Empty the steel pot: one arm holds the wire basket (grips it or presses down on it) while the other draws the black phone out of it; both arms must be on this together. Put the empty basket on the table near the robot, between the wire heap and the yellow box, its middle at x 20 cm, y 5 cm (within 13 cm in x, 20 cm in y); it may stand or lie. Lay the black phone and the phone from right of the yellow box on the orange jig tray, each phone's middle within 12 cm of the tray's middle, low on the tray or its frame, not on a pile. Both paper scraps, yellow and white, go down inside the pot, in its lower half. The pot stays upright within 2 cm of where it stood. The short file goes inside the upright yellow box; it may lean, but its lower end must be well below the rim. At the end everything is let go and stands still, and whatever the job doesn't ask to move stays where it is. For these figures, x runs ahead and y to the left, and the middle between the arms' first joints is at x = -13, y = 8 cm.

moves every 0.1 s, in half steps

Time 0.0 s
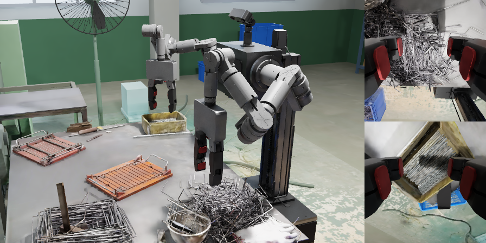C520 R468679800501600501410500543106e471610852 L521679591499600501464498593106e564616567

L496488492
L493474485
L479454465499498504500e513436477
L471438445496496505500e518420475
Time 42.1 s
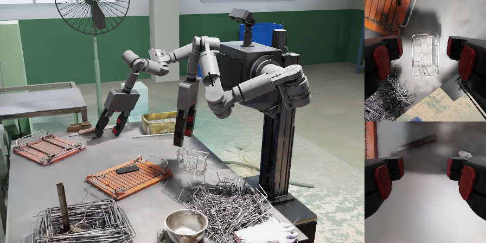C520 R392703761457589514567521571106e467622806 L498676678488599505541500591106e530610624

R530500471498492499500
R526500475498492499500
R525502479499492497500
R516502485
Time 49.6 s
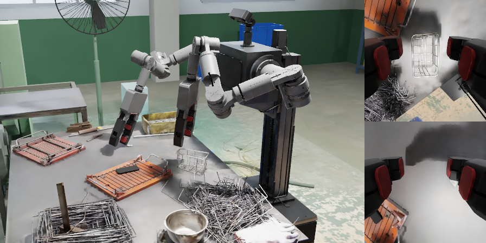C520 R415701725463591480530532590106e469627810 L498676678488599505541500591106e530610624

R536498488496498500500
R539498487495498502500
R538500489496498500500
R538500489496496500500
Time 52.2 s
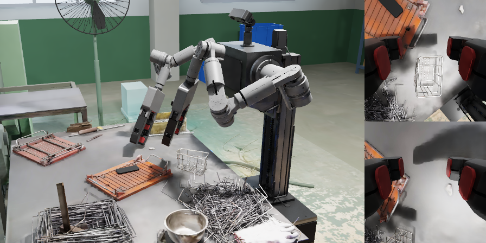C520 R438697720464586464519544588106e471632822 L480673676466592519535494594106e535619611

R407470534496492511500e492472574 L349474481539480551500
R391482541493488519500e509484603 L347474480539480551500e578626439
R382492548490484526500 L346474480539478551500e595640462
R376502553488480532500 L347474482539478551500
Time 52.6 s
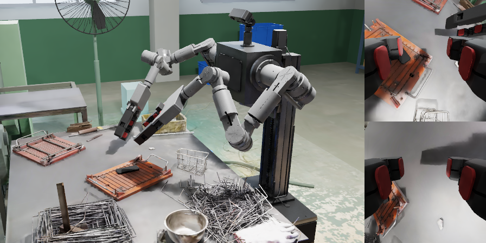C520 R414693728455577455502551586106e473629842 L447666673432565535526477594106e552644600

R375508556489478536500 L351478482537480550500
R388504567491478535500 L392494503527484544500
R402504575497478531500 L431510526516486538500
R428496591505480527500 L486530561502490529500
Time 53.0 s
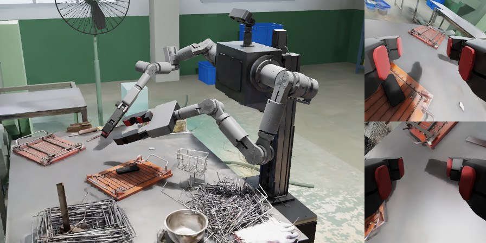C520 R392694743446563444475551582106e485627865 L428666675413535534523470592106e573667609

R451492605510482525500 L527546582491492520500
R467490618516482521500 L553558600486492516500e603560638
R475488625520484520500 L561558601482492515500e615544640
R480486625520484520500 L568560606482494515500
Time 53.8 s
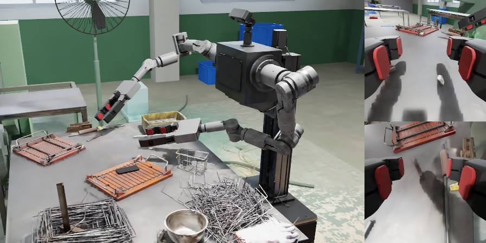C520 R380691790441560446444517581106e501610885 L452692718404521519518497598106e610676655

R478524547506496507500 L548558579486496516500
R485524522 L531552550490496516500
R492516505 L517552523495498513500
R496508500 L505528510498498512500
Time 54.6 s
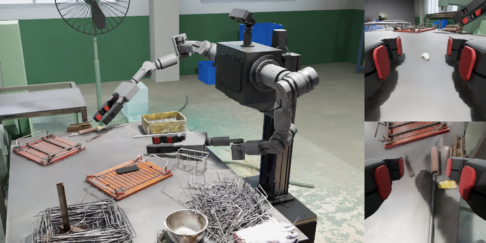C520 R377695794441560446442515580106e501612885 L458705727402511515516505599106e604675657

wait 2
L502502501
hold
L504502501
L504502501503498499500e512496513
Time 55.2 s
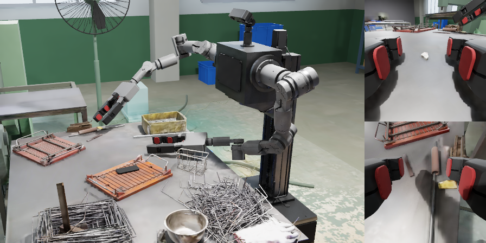C520 R377695794441560446442515580106e501612885 L458705727402511515516505599106e605675657

L504504501e515496516
L504502501
L502504501
L500504500
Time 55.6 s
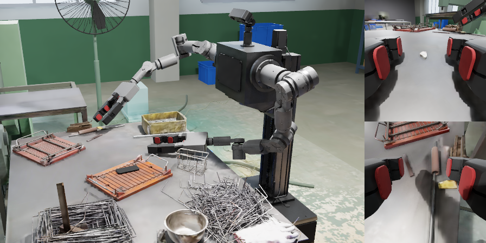C520 R377695794441560446442515580106e501612885 L459706728402511515516504599106e606675659

L500506500
L500504500
L500504500
L500506500
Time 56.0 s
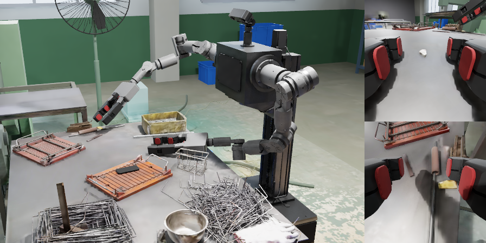C520 R377695794441560446442515580106e501612885 L459707728402511515516504599106e606675659

L502506501
L500504500e507498505
L500504500e506498507
L502504501
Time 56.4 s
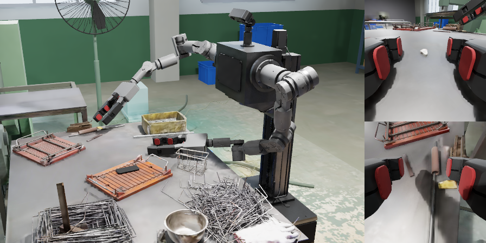C520 R377695794441560446442515580106e501612885 L458707728402511515515504599106e605674659

L502506501
L500500500
L500500500
hold
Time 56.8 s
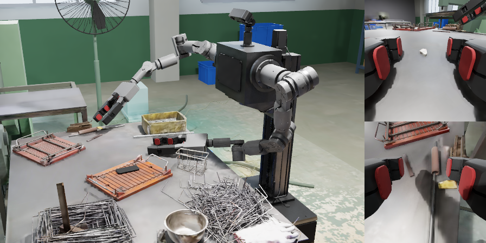C520 R377695794441560446442515580106e501612885 L459708728402511515515504599106e605675659

hold
L502502501
L502504501
L500506500497502501500
L500500500500500500500
L500500500500500500500
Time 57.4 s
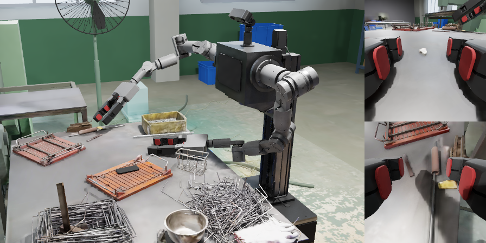C520 R377695794441560446442515580106e501612885 L459708728402510515516505599106e605675659

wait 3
L500500500500500500495
L500498500500500500495
L498500499500500500493
L494500498500500500493
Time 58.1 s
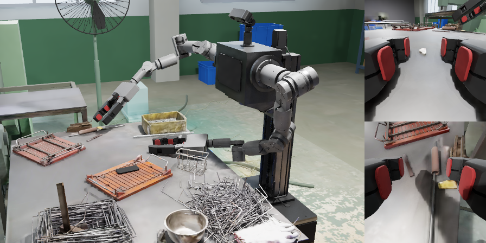C520 R377695794441560446442515580106e501612885 L459708728402510515516505599086e605675659

L494498498500500500493
L494500498500500500493
L496502499500500500493
L498502499500500500493
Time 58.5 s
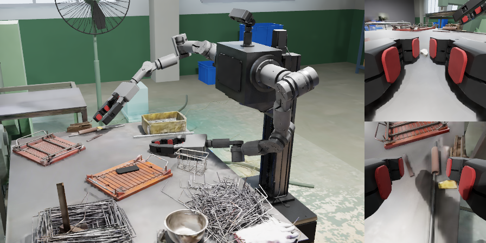C520 R377695794441560446442515580106e501612885 L457708728402510515516505599048e604675659

L500502500503500499493
L500500500500500500493
L500500500500500500493
L500502500500500500493
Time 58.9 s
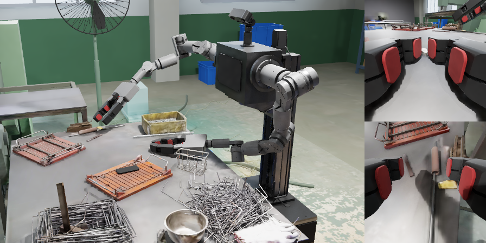C520 R377695794441560446442515580106e501612885 L457708728402510516516505599018e604675659

L499502497500500500495
L500502500500500500493
L500504500500500500496
L500502500500500500495
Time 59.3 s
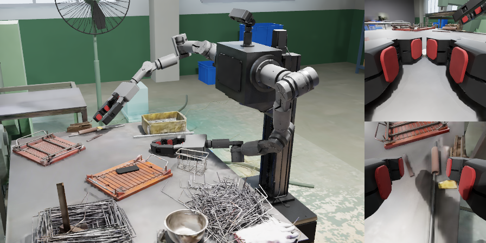C520 R377695794441560446442515580106e501612885 L457708728402510516516505599003e603675659

hold
L500502500
L500496500
L500486500500500500507
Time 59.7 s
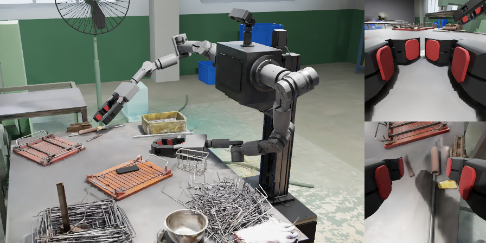C520 R377695794441560446442515580106e501612885 L457708728402510515516505599002e604675659

L500482500
L500480500
L500472500
L502464501
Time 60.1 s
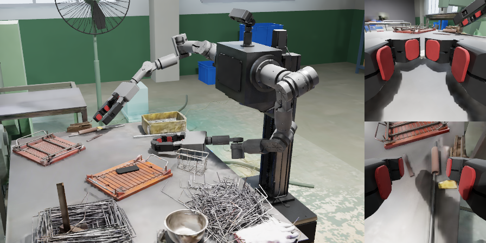C520 R377695794441560446442515580106e501612885 L457702727402510515516505599002e607675659

L502478501
hold
hold
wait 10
L498496499
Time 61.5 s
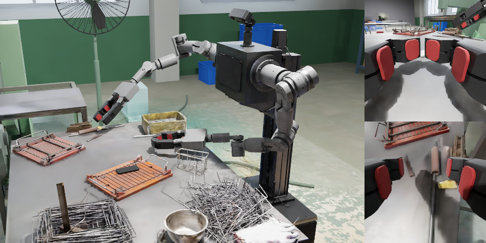C520 R377695794441560446442515580106e501612885 L457700728402510515516505599002e609674660

L498492499
L497482497
L495474496
L492464493
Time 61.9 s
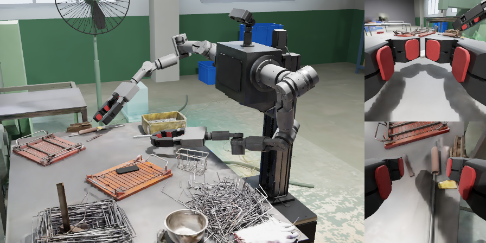C520 R377695794441560446442515580106e501612885 L456696727402510515516505599002e611674661

L491458490
L490454479501498498500
L491456473501496498500
L489462460501492498500e510496508
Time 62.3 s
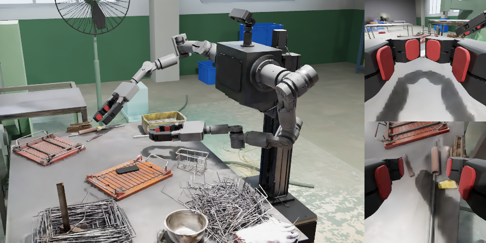C520 R377695794441560446442515580106e501612885 L455688723402511514515505599002e615673663

L490466447501488498500
L489472436501486498500
L489476426501486498500
L490478422501484498500
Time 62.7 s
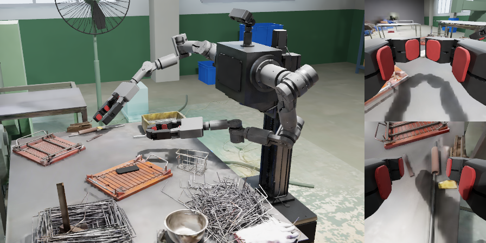C520 R377695794441560446442515580106e501612885 L452681708401512503504505600002e616673664

L490478424501484498500
L490480422501484496500
L491482420501484496500
L493488421501484498500
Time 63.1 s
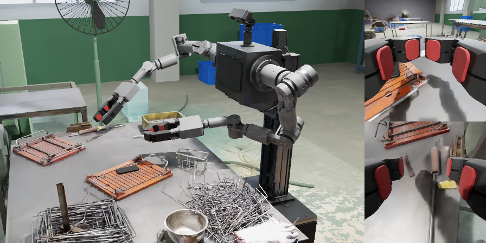C520 R377695794441560446442515580106e501612885 L450677691401515491492505600002e616673664

L494492419501482498500
L496496418501482498500
L497498416501484498500
L496498418501484498500
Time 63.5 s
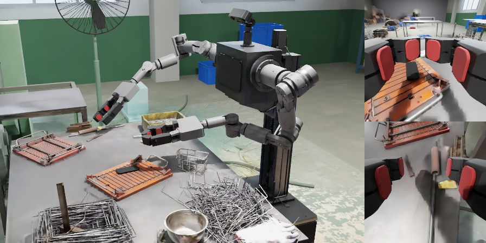C520 R377695794441560446442515580106e501612885 L449676674403516479480505598002e613673663

L497500416501482498500e474510478
L497500416503482499500e471510474
L497500416503484499500
L496498418501484498500
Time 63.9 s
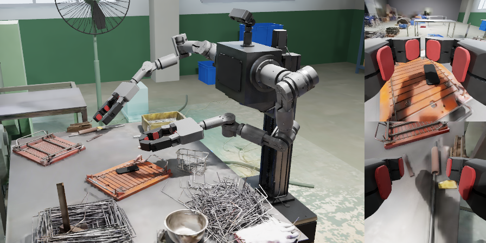C520 R377695794441560446442515580106e501612885 L448676656407517468468504595002e608675659

L495498420501484498500
L496498418501482498500e460510468
L499500416501482498500e454512457
L497500416501484498500
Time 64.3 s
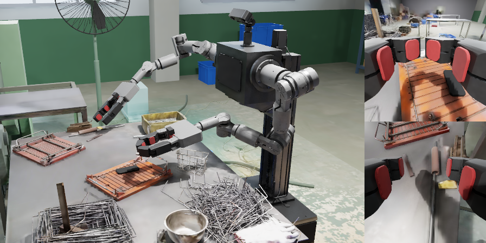C520 R377695794441560446442515580106e501612885 L448676639412518456456504590002e601676655

L496500418501484498500
L497500416501482498500e458502470
L496498418500484500500e452504457
L496496418500484500500
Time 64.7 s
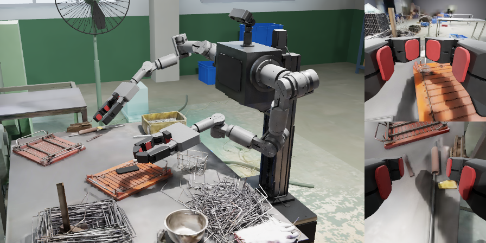C520 R377695794441560446442515580106e501612885 L447676621418519446446505584002e594676649

L500498419503484499500
L507500422503484499500e461498462
L513502424501484498500e458500451
L524504424501484498500
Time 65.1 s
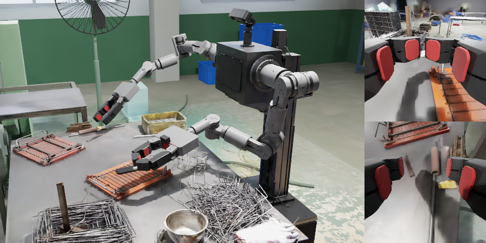C520 R377695794441560446442515580106e501612885 L449676605425521437436505577002e588676643

L531504428503484499500
L539506433503484497500e488500468
L546508434503484497500e490502458
L548506434503486499500
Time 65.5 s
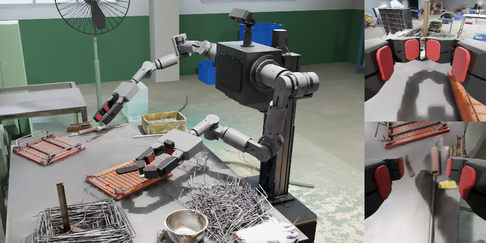C520 R377695794441560446442515580106e501612885 L458678590434524429428504569002e586676637

L549508435504486500500
L551508436505486498500
L552510434503484497500e500502466
L550510433503484497500e496500458
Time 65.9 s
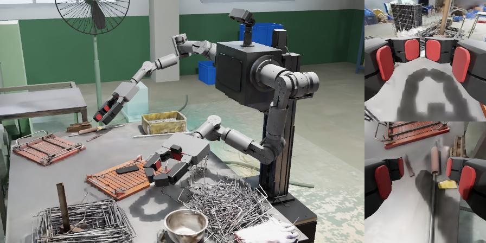C520 R377695794441560446442515580106e501612885 L469680576442527423421504561002e588677633

L550508433503486497500
L549506435503486499500
L549508437503486499500
L549510435503486497500e500498466
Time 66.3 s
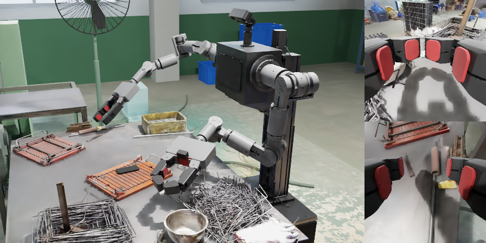C520 R377695794441560446442515580106e501612885 L479681563451530418415504553002e589677628

L549510435503484497500e496496460
L550508433503484499500
L550506433504486500500
L548508439503486497500
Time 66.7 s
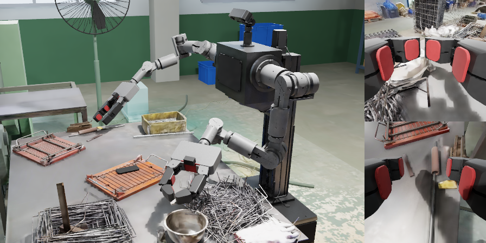C520 R377695794441560446442515580106e501612885 L489683549461532414410504543002e590677621

L543508446503486497500
L536508456503490499500e501496475
L528504464503492499500e503496474
L517502476
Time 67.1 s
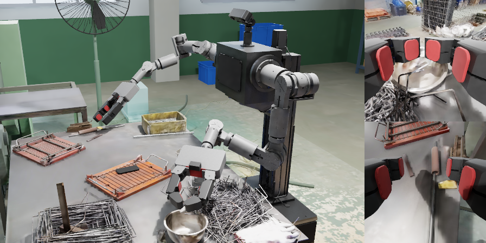C520 R377695794441560446442515580106e501612885 L497684540467534412407505536002e590676617

L509502486
L504502495
hold
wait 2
L500500500503498499500
